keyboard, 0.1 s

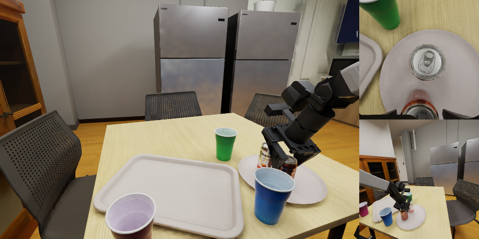R 316 298 445, -12 87 47, 97 0 25, 74. Camera 385, 0 32 95, 100 0 0

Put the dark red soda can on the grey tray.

-
